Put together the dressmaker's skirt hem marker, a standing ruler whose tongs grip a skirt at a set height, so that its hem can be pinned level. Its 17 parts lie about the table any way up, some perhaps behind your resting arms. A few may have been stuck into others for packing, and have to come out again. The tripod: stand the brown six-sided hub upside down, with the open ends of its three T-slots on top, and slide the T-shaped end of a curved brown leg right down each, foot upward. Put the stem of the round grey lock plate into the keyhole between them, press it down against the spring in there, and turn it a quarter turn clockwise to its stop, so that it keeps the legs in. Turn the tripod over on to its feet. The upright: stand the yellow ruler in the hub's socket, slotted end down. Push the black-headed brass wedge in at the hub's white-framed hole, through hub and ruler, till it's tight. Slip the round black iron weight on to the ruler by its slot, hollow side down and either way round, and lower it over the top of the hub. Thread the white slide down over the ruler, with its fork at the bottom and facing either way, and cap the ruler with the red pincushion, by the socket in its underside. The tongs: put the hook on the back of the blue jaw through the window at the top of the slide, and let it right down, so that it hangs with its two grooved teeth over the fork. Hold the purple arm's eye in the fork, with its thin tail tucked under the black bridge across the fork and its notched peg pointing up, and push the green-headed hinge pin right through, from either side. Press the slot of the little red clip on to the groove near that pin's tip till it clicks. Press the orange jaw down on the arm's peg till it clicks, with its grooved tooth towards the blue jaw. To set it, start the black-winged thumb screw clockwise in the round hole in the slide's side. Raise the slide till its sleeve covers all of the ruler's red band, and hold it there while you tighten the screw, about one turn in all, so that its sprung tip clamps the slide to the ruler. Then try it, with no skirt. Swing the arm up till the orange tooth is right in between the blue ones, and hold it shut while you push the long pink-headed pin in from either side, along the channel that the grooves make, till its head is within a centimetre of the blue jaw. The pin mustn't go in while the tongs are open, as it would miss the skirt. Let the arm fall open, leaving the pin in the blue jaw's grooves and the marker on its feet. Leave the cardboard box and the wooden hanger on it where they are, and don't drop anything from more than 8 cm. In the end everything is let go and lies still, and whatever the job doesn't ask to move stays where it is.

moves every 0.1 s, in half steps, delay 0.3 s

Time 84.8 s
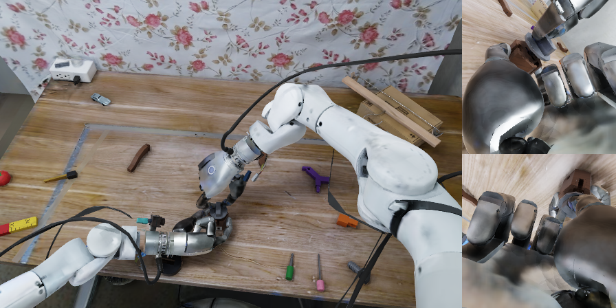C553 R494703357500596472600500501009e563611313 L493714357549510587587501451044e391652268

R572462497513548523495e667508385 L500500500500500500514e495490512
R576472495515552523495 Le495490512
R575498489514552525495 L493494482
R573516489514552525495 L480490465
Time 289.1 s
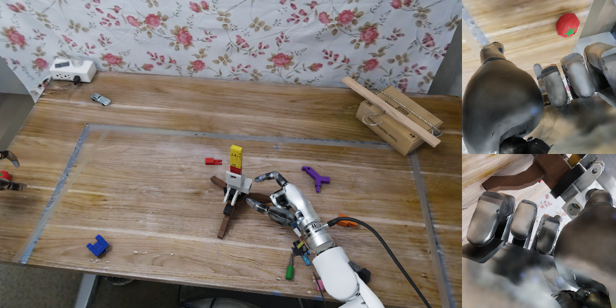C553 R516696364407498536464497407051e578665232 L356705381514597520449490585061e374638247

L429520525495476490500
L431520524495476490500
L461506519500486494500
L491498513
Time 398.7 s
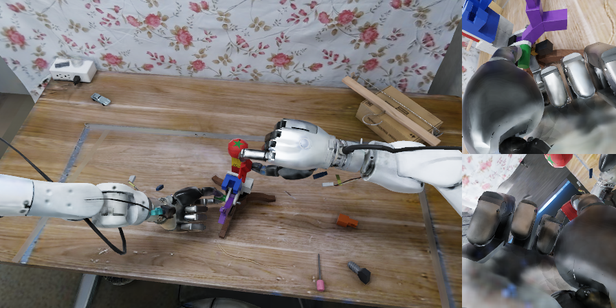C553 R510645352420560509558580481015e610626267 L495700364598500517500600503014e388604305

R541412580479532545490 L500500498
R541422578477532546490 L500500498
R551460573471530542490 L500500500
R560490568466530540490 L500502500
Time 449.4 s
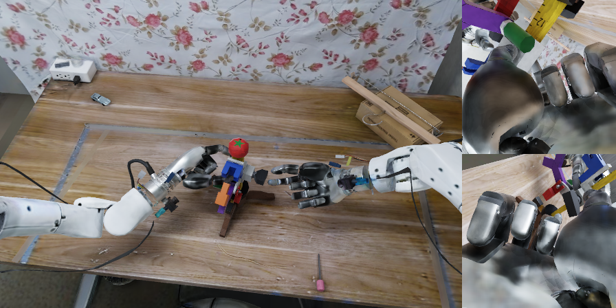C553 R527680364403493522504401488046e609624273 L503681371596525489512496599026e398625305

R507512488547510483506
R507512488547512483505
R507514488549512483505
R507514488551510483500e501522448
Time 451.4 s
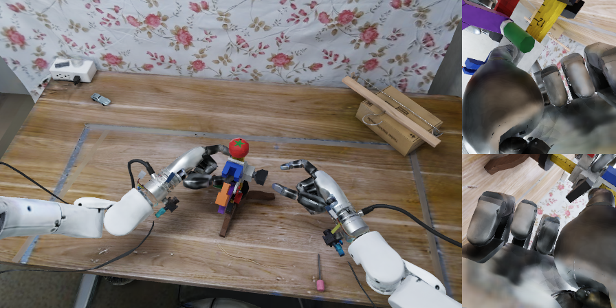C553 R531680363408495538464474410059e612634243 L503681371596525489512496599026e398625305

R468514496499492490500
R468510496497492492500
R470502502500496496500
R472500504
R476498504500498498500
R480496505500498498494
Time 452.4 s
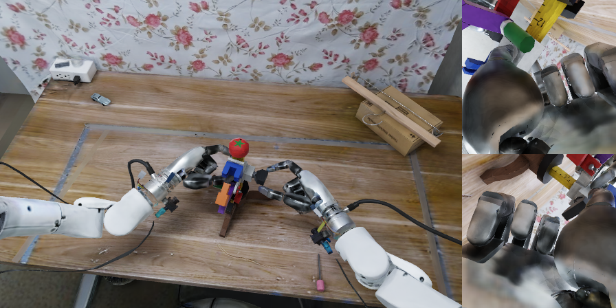C553 R523683363406502534466476409057e610636245 L503681371596525489512496599026e398625305

R496492504500500502493
R498494502500500500490
R496498502500500500492
R496498500500500500460
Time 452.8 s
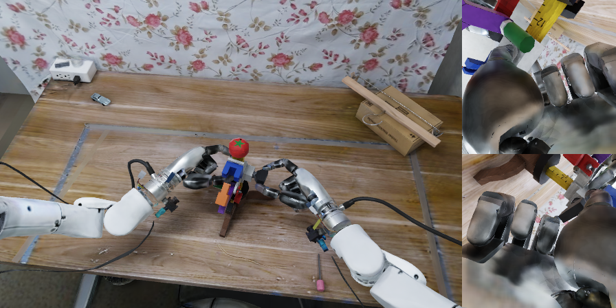C553 R521683364406502534467476409049e609638245 L503681371596525489512496599026e398625305

R498498500500500500464
R500500500500498500468
R500500500500498500468
R500498500500500500468
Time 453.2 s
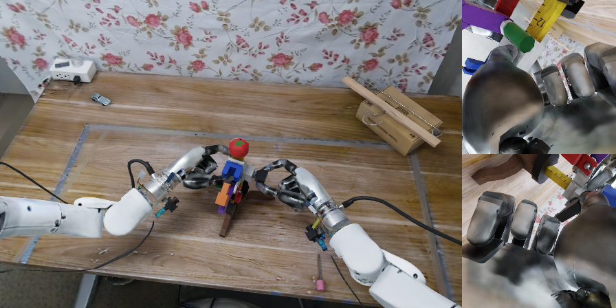C553 R520682364406501534467475409037e609638245 L503681371596525489512496599026e398625305

R500498500
hold
hold
hold
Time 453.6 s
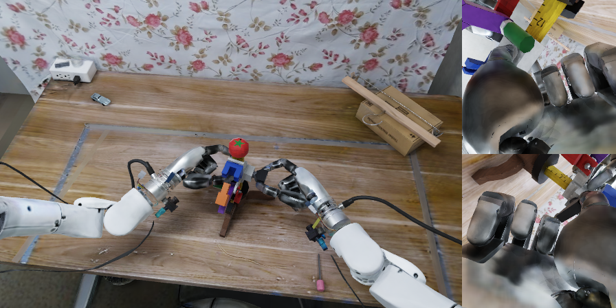C553 R521682365406502534467475409037e609638245 L503681371596525489512496599026e398625305

R500500500489500509490
R500502500477498517490
R500500500471498516490
R500498500469498512490
R500496500469498510490
R500496500469498510490
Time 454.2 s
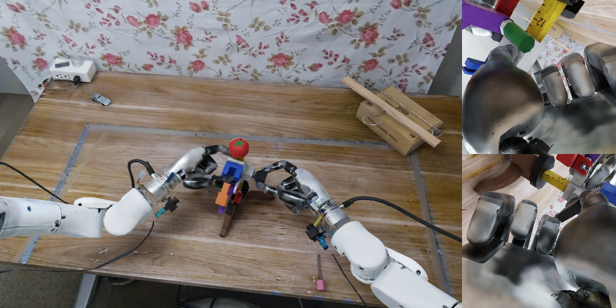C553 R520683364406497534470462412036e610637245 L503681371596525489512496599026e398625305

R500496500469498510490
R500496502469498510490
R498496502469498510490
R498496502469498510490e497500518
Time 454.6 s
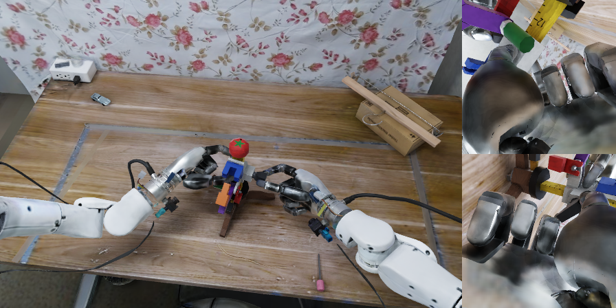C553 R520682364406497534475440424036e612633248 L504681371596525489512497599026e398625305

R498496502467498510490e493504520
R498496502467500512490
R498496502467498512490
R498496502467498514490
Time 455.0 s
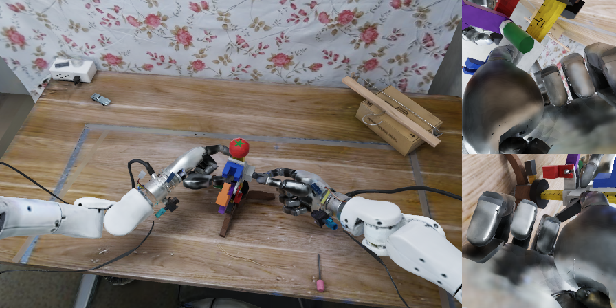C553 R520682365406497534482420443036e612631252 L504681371596525489512497599026e398625305

R498496502482498507490
hold
R496502498
R496502498
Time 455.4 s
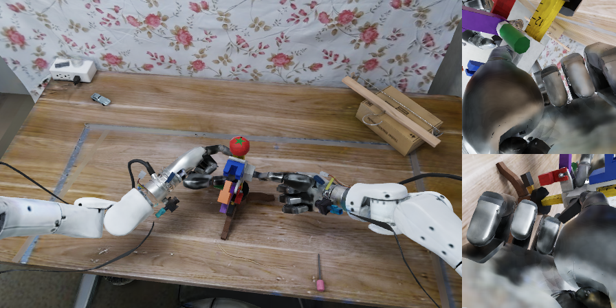C553 R521682365406497534488410459037e611631257 L504681371596525489512496599026e398625305

R496502498
R496502496
R496502496
R498500498
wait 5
R498502498510500497490
R500502500520500495490
R502502498524500492490
R502502500526500492490
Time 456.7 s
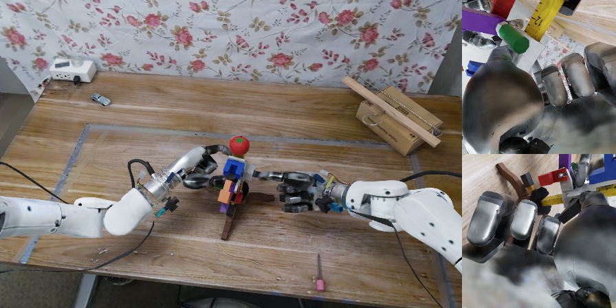C553 R521682365406497534488410459036e611631257 L503681372596525489512496599026e398625305

R502500500516500495490
hold
hold
hold
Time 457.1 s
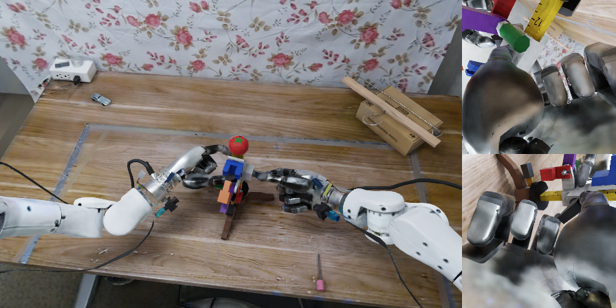C553 R520682365406496533485418445036e611632254 L503681372596525490512496599026e398625305

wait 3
R500500502500500500526 L500500500500500500533
R500500502500500500526 L500500500500500500533
R500500502500500500518 L500500502500500500524
L496502504500498500505
R520502497 L478496503
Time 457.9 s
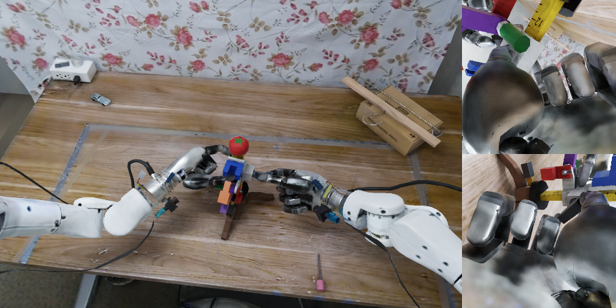C553 R520682365406496532484418445045e611632253 L504681371596525489512497599038e398625305

R534502492 L466492500
R540506491 L460492501
R526506494 L474496502
R520504497 L480498501
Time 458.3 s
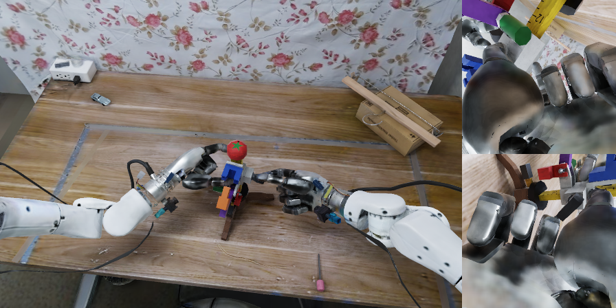C553 R521682364405495532485418444055e612631253 L502681371596525489512497599052e398625305

R520500497e501502486 L482498499
R522502497e501504484 L478498499
R520504495 L480498499
R518504495 L482498499
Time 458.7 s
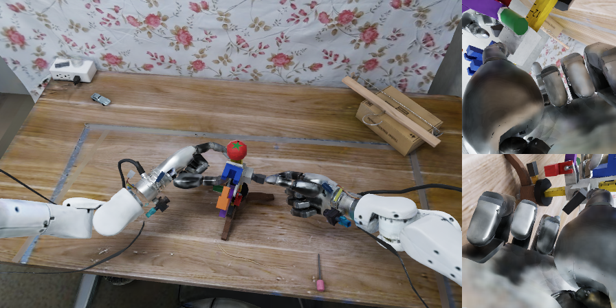C553 R526682363405496532485418444055e614629250 L498680371596525489512497599052e395623304

R520502497 L482498499
R520502499 L482498501
R514502499e497506490 L488500501
R508502499e497510492 L492500501
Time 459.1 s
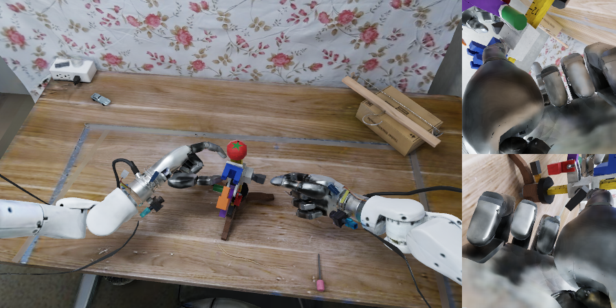C553 R529682362405496532485418445055e614629248 L495679370596525489512497599052e393622303

L496502500
hold
hold
hold
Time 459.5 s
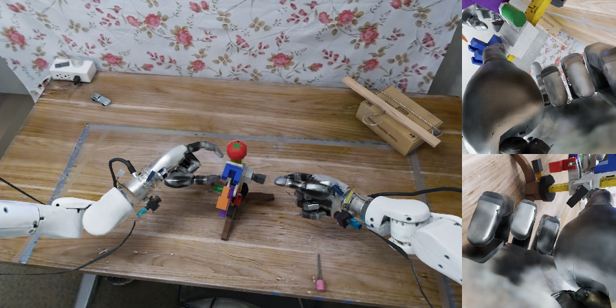C553 R531682362405496532484418444055e614629247 L493678370596525489512497599052e392622302

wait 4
R520496507513488489500 L487500485486496493500
R541494511527476476500 L476500469471492486500
R553490519532472470493 L471504458465492482492
R549490519532470470493 L469502458465492482492
R535496522534470470494e493508518 L467504456461490480494
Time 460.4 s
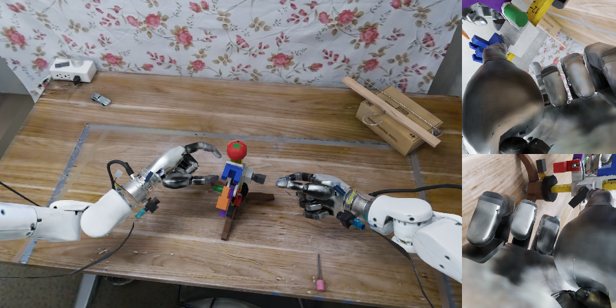C553 R533682361403499526484423439055e614628247 L491678369597521490510503599052e390621301

R528500524536470470500e489518523 L467504454457488479500
R506502526534470472495 L467504452454486477493
R496508526534468470500 L465504450452486475495
R474514528534468472500 L467506450450488473493
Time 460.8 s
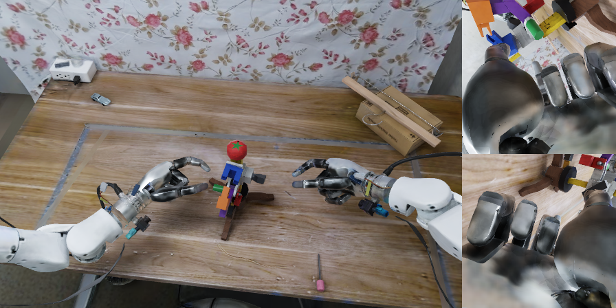C553 R541683364402519506485444419047e614627251 L485679361600505493505529596044e383620295

R462518528534468472500 L469506454448486473494
R446524526532468474500 L475508457446486473492e467484450
R438526528532470474500 L479510459446486473495e469484452
R434526526529474478500 L484510465448484471493
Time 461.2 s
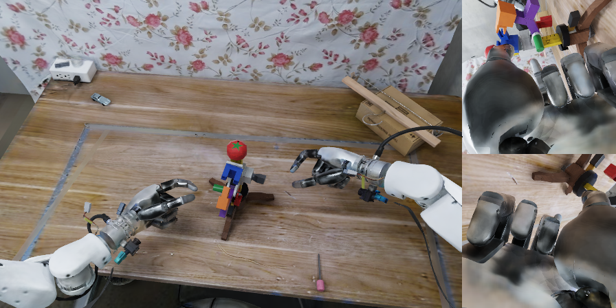C553 R540687368409542491495468405042e611631258 L478680352599486505505559580032e377617286

R433524524527476480500 L490514469446486471494
R435526522525476480500 L500516474446486473493
R435526520523476481500 L503514480448486473495
R459512513513486491500 L513516485450486471500
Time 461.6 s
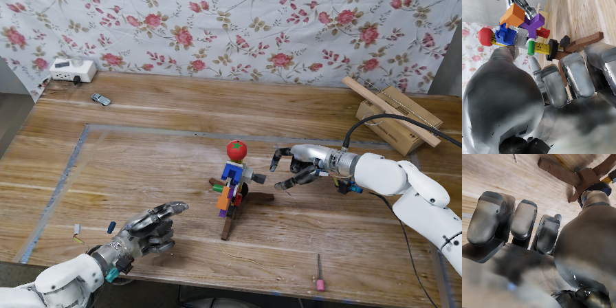C553 R528695373424563485512491401042e604636267 L474684345592471526514587548018e371614278

R482498505 L517520491448486471500
R500498504 L528520496448488471500
L532518504450488473500
L539520512452488473495e519498543
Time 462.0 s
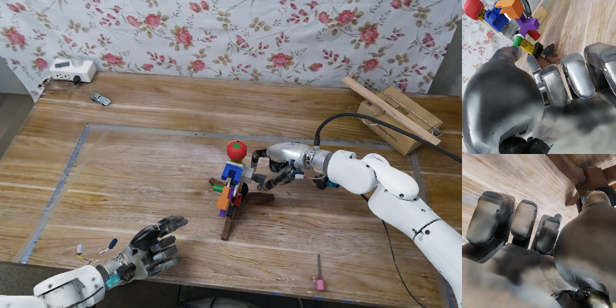C553 R519699375431570484522499403042e600639272 L474690342583468546526595518012e370612275

L547522513452488471495e523502551
L551526515452490473496
L551528519454488473500
L552526523458488475500
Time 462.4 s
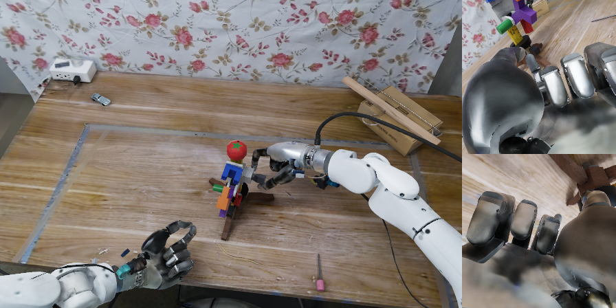C553 R519699376431570484522500402042e600639272 L479697342570475566545588486004e371611280

L551528517460492476500
L549526517463492478500e508580463
L545526519465492480500e503648384
L537534518459486479500e522688338
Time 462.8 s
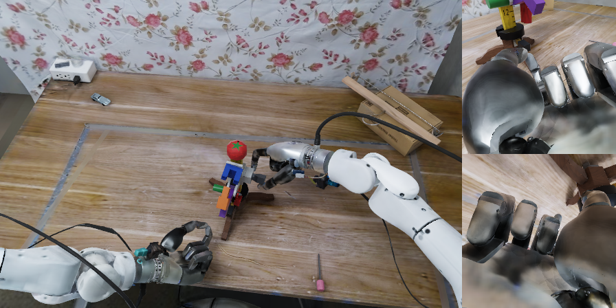C553 R519699376431570484522500403042e600639273 L488704345560488579562569464000e376615287

L527546522450482475500e558714314
L509538519457482479500e554676338
L483532521465480482500e543634359
L461530519473480488500e529592386
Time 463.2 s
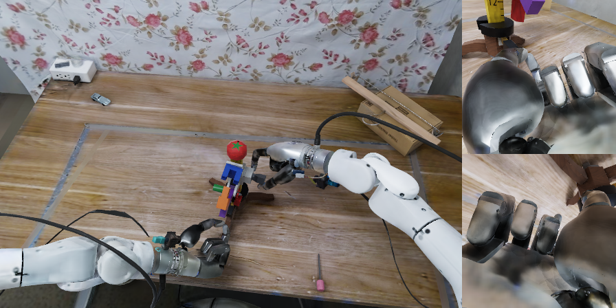C553 R519699376431570484522500403042e600639273 L500707347559497580568556452000e380631279

L459526513484484493500e515552423
L480512501494492496500
L502498496
L504494500
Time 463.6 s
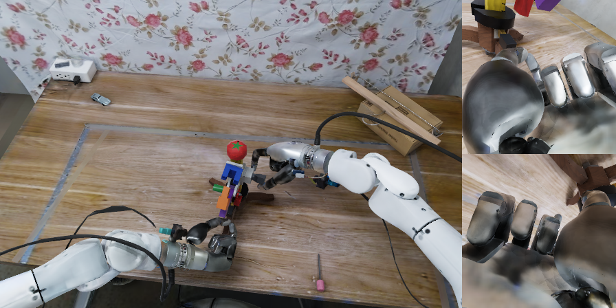C553 R519699376431570484522500403042e600639273 L498711350553505585575544451000e385647266

L504496500
L504496500
hold
hold
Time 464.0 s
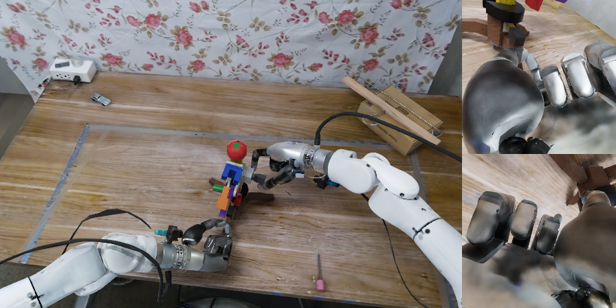C553 R519699376431570484522500403042e600639273 L498711350553505585575544451000e385648263

hold
R497524492
R495550486
R493564478498500498495
R493560478496500498495
R495544484
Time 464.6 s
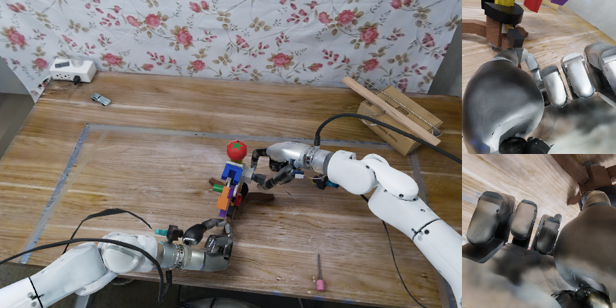C553 R519701376430570485522501403042e599639272 L498711349553505585575543451000e385649263

R493534488
R489528491
R487524491
R492516493
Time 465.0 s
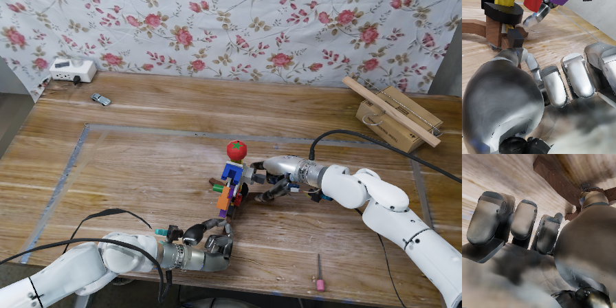C553 R518710373431571484522500403036e597642272 L498711349553505585575543451000e385649263

R494512494500500500494
R492512497500500500494
R490516495
R492514495
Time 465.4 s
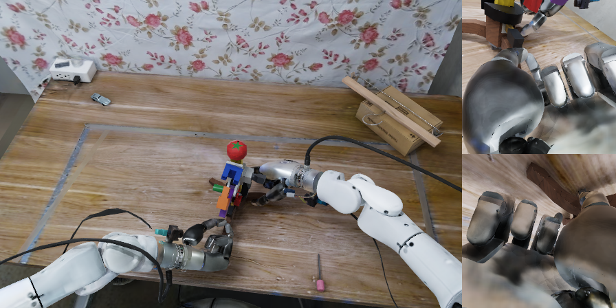C553 R515714372431570484523500403032e595644272 L498711349553505585575543451000e385649263

R492510497500500500493
R492508499500500500493
R496506498498500500478
R500506498498502498480
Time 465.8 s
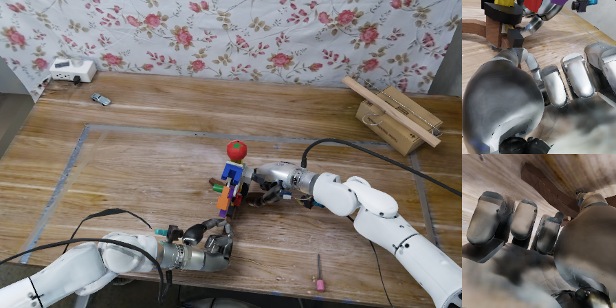C553 R514715371431570484523500403027e595644272 L498711349553505585575543451000e385649263

R504504500500502498492
R504502500500500500493
R504504498500500500493
R504504498
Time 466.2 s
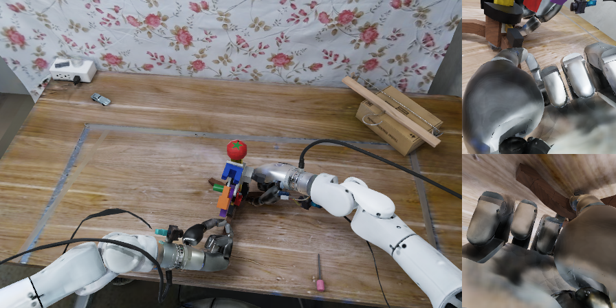C553 R512716371431570484523500403011e594645272 L498711349553505585575543451000e385649263

R504502500
R504502500
R504504500
R502502500
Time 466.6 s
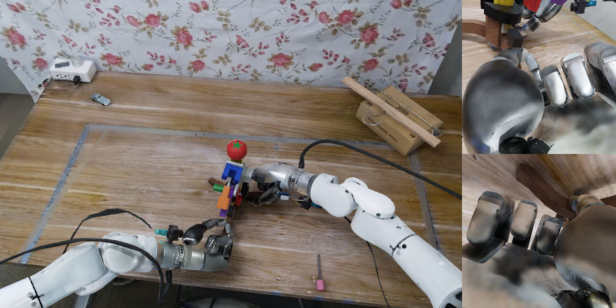C553 R512716371430570484523500403011e594645272 L498711349553505585575543451000e386649264

R502502500
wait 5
L503500512
L505500522
L508496528500502500500
L507496522e529528490
L507496520e531534480
L505498512
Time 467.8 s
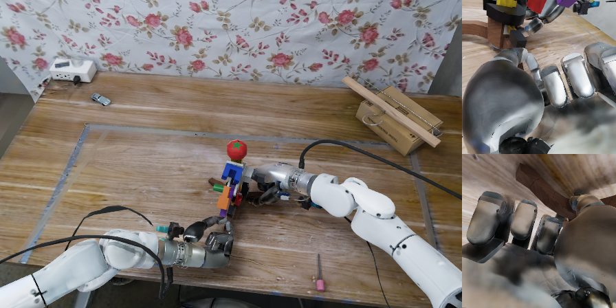C553 R512716371430570484523500403011e594645272 L499711352553505584575543450000e387650264

L503498514
L501498518e525522488
L501496518e529526482
R498502496 L499492516
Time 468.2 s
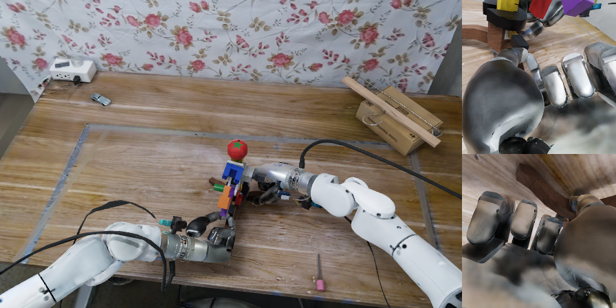C553 R513716372431570484522500403011e594645272 L500711354554506584575543449000e392654262

R496502494 L497490514
R496500494 L497490514
R496500494 L497490514e511510491
R496502494 L497490512e511510491
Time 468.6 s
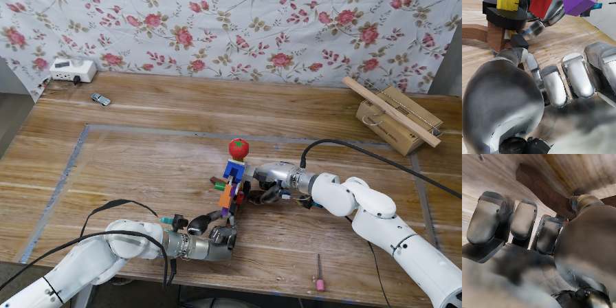C553 R513716372431570485522500402011e594645272 L501711355555506583574543448000e395657260

R496502494 L497490514
R496500494 L497490512
R496500494 L497490512
R496502494 L497490512
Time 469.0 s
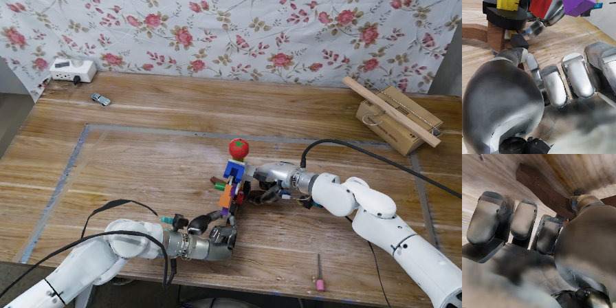C553 R514716372431570485522500402011e594645272 L501711355555506584574543448000e396658259

R494502496 L497490512
R496500496 L497492512
R496500496 L497492512
R496500496 L497492512
R496502496 L497492512
R496502496 L497492512
R496500496 L497492512
R496500496 L497492512
R494502496 L492492497
R494502496 L489494487
R496500496 L489500479
R496500496 L493510478e506510472
R496502496 L493508480e510512469
R496500496 L497504482
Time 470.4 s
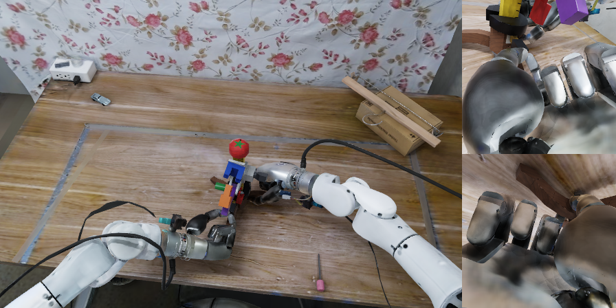C553 R514716372431570485522500402011e594645272 L500709354554504584575543450000e395658257

R496500496 L497504480
R496500496 L497506478
L495506480
L495506480e503504478
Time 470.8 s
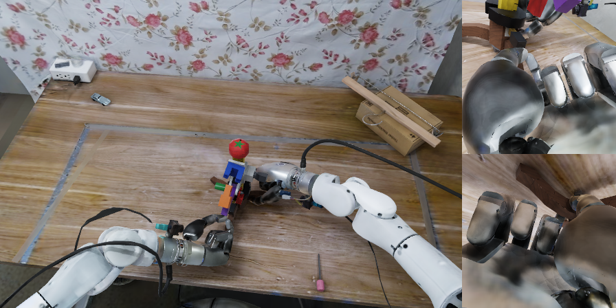C553 R513716372431570485522500402011e594645272 L499710351553505584575543450000e395659252

L497504486e507506482
L501504490
L502502494
L502502496
